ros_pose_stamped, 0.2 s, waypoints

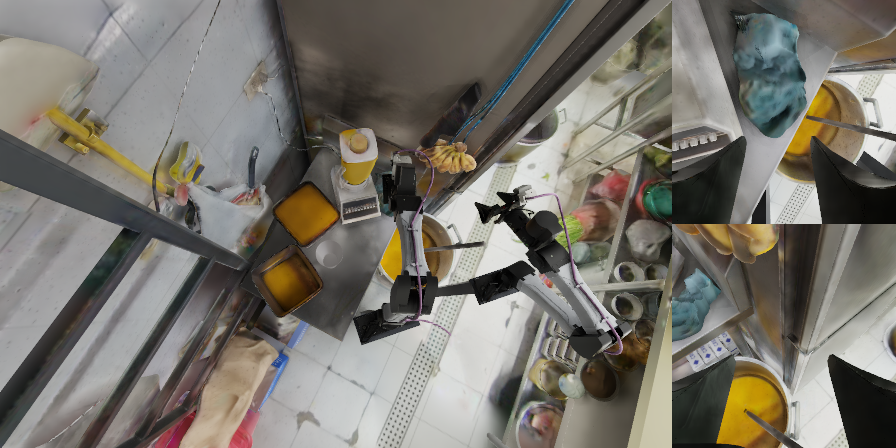R 273 -194 213, 96 12 -25, 12 -99 0, 83. L 400 70 158, 54 -28 -79, -30 -95 12, 57. Camera 98 386 1156, 25 -7 -96, -30 -95 -1
right_pose: {position: {x: 0.2732, y: -0.1943, z: 0.2130}, orientation: {x: -0.789, y: -0.048, z: -0.611, w: 0.037}}
right_gripper: {position: 0.0834}
left_pose: {position: {x: 0.4003, y: 0.0695, z: 0.1578}, orientation: {x: 0.938, y: -0.124, z: 0.304, w: 0.107}}
left_gripper: {position: 0.0566}

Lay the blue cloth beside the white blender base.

finished: true
